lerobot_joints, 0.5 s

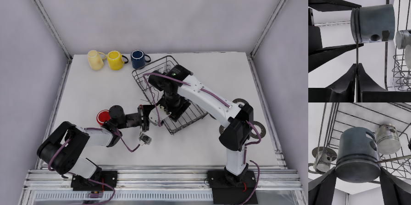R joints 48 110 112 -92 2 -92, 265 -64 198, 2 -1 -100, 63 78 1, 58. L joints -33 86 22 63 47 97, 260 14 196, 17 -98 -1, 10 3 -99, 1. Camera -156 7 954, 51 3 -86, 0 -100 -3
{"right_j1.pos": 48.0, "right_j2.pos": 110.0, "right_j3.pos": 111.9, "right_j4.pos": -91.7, "right_j5.pos": 1.5, "right_j6.pos": -92.4, "right_grip.pos": 67, "left_j1.pos": -33.3, "left_j2.pos": 85.9, "left_j3.pos": 21.6, "left_j4.pos": 63.4, "left_j5.pos": 46.6, "left_j6.pos": 96.8, "left_grip.pos": 2}

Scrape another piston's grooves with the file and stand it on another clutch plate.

{"right_j1.pos": 48.0, "right_j2.pos": 110.7, "right_j3.pos": 112.4, "right_j4.pos": -92.5, "right_j5.pos": 1.0, "right_j6.pos": -92.4, "right_grip.pos": 20, "left_j1.pos": -33.3, "left_j2.pos": 85.8, "left_j3.pos": 21.6, "left_j4.pos": 62.6, "left_j5.pos": 46.5, "left_j6.pos": 96.7, "left_grip.pos": 0}
